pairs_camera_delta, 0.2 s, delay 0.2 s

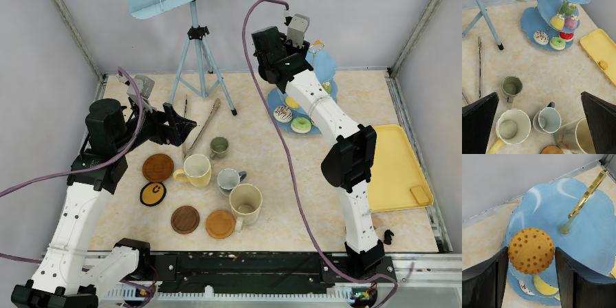R 186 -280 941, 51 -52 69, 85 43 -31, 47. L -125 -83 771, 63 -53 56, 75 26 -60, 89. Camera 950, -4 -49 -87

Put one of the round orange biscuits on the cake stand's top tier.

R: position x=+7 y=+7 z=+12 rotation rx=-0.5 ry=+0.1 rz=+2.1 grip=-4 | L: position x=+0 y=+0 z=+0
